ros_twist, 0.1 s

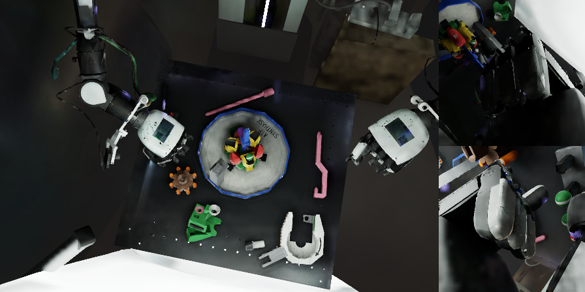R 467 -172 34, -14 11 -98, -34 -94 -6, 23, tips 19 96 72, 20 48 77, 16 74 8, 35 72 0, 52 73 -14. L 425 283 204, -14 -43 -89, 77 -61 17, 65, tips 32 -114 71, 29 -24 74, 20 -72 11, 36 -69 -3, 50 -67 -14. Camera 735 22 1182, -25 -5 -97, -22 98 0

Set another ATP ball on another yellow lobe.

right_twist: {linear: {x: 0.000, y: 0.000, z: 0.000}, angular: {x: -0.02, y: -0.02, z: 0.03}}
right_gripper: {position: 0.016}
right_thumb: {thumb_x: 0.001, thumb_y: -0.010, thumb_z: -0.002}
right_index: {index_x: 0.000, index_y: 0.000, index_z: 0.000}
right_middle: {middle_x: 0.000, middle_y: 0.000, middle_z: 0.000}
right_ring: {ring_x: 0.000, ring_y: 0.000, ring_z: 0.000}
right_little: {little_x: 0.000, little_y: 0.000, little_z: 0.000}
left_twist: {linear: {x: 0.000, y: 0.000, z: 0.000}, angular: {x: 0.00, y: 0.00, z: 0.00}}
left_gripper: {position: 0.070}
left_thumb: {thumb_x: 0.000, thumb_y: 0.000, thumb_z: 0.000}
left_index: {index_x: 0.000, index_y: 0.000, index_z: 0.000}
left_middle: {middle_x: 0.000, middle_y: 0.000, middle_z: 0.000}
left_ring: {ring_x: 0.000, ring_y: 0.000, ring_z: 0.000}
left_little: {little_x: 0.000, little_y: 0.000, little_z: 0.000}
